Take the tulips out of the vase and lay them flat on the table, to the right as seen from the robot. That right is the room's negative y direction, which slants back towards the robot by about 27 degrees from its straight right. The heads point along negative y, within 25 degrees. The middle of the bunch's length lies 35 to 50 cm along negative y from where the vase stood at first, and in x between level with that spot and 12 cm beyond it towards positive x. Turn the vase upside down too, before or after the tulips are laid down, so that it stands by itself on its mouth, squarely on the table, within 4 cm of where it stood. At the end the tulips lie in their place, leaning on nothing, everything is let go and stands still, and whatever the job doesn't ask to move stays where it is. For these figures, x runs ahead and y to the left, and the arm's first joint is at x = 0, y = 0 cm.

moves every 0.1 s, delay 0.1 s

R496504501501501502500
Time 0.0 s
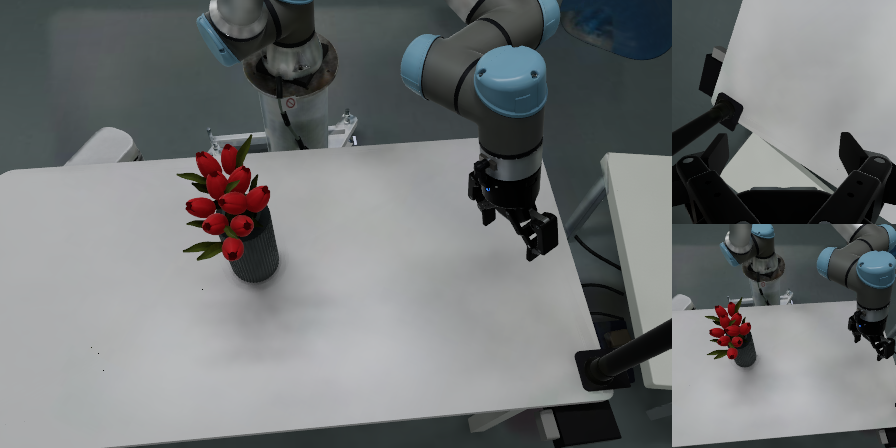C561 R569683345525595480552470420088

R483513504502505507500
R463526508505510514500
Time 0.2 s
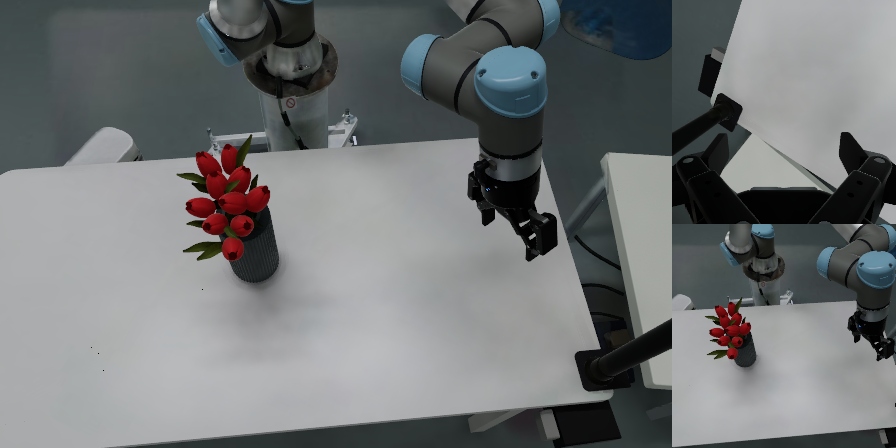C561 R568684345522596481552472419088

R442536514506515522500
R425538520507518529500
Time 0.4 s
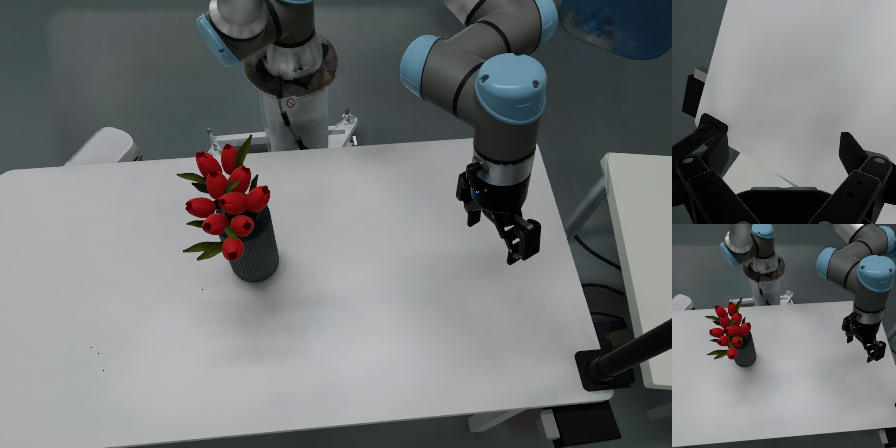C561 R558691347509598484547481414088

R410535526505519535500
R401527529503518539500
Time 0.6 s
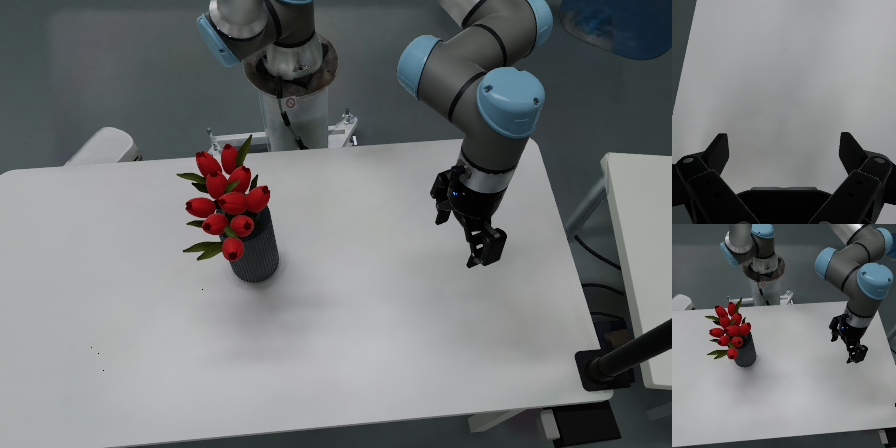C561 R543698351485598488539494408088

R396515530501516541500
R398502528498512542500
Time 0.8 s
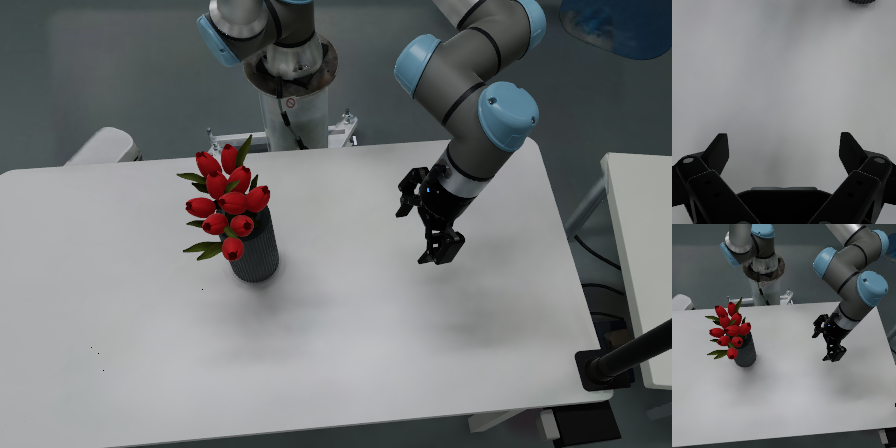C561 R523702357459591491529504405088

R405490524496507542500
R416480518495502540500
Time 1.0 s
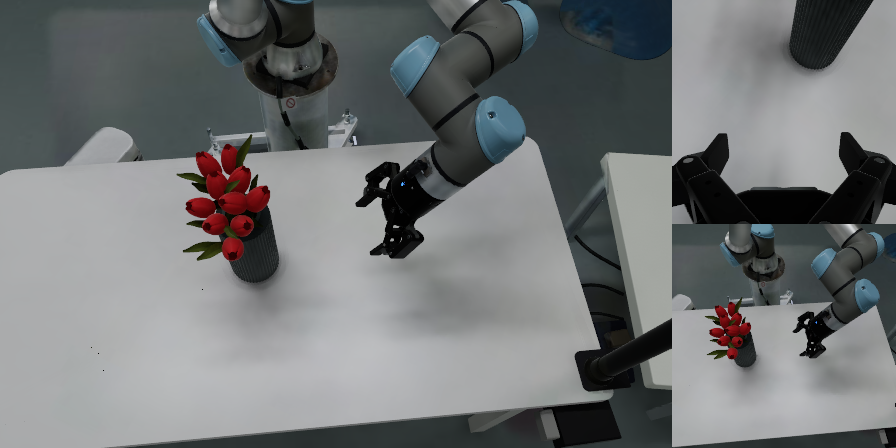C561 R505701361436577492522509403088

R430474511495498536500
R445473506495495530500
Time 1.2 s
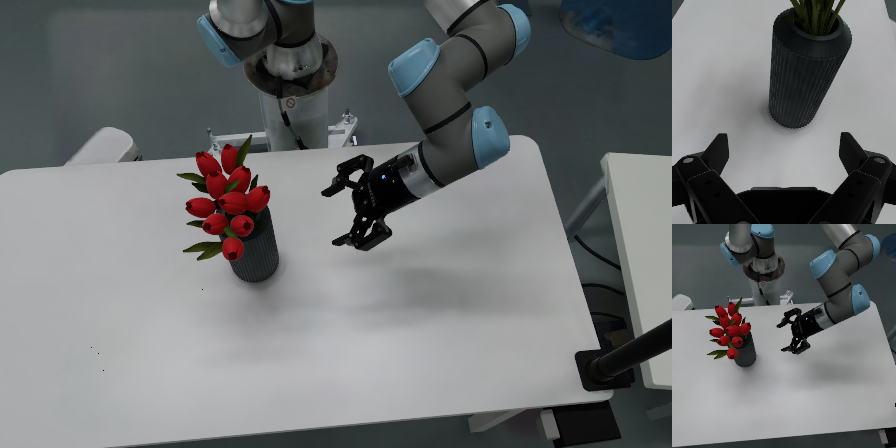C561 R491697363420559490520511403088

R459476502495493524500
R473481500496494517500
